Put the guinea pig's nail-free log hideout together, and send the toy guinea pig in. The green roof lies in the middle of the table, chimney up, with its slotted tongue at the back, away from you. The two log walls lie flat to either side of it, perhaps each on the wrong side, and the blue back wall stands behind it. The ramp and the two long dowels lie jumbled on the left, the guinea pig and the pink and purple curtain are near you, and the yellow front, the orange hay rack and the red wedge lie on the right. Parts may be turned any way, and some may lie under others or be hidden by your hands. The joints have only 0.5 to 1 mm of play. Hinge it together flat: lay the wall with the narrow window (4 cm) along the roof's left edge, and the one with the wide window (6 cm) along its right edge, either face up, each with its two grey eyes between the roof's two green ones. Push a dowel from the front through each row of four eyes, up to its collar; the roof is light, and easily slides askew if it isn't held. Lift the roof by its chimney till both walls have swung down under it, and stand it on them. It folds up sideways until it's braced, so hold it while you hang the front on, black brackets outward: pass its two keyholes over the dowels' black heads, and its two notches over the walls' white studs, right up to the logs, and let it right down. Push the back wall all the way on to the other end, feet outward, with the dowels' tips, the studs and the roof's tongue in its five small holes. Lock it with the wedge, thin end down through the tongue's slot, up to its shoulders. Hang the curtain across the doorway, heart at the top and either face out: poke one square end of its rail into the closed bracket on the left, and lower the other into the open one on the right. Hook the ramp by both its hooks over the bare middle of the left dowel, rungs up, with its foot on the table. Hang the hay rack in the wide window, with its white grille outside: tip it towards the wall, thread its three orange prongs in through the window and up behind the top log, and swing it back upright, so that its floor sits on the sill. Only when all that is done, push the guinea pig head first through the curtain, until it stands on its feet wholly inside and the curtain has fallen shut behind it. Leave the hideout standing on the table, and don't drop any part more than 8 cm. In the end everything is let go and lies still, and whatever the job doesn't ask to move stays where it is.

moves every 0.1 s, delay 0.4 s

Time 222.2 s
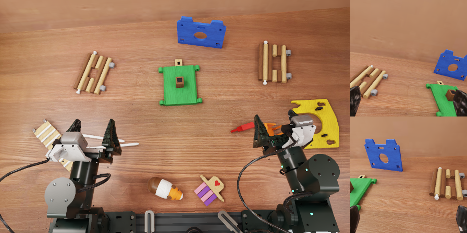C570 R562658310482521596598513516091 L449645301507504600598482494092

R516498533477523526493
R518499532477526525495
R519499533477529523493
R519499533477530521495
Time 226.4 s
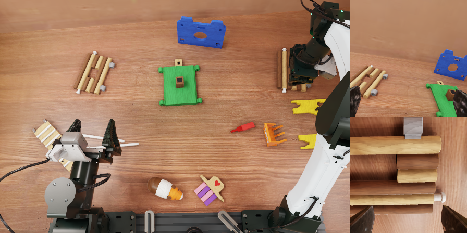C570 R592686351495600501483500401064 L449645301507504600598482494092

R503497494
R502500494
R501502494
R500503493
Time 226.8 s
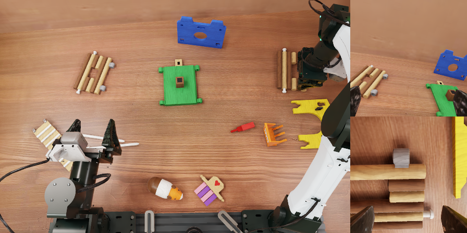C570 R597686348499600498484498401064 L449645301507504600598482494092

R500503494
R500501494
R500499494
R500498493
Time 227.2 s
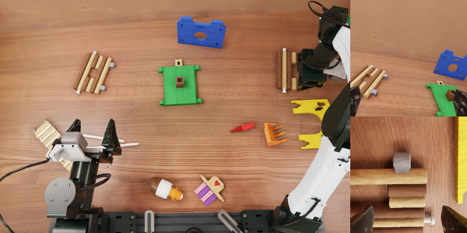C570 R597688348500600499485499401064 L449645301507504600598482494092

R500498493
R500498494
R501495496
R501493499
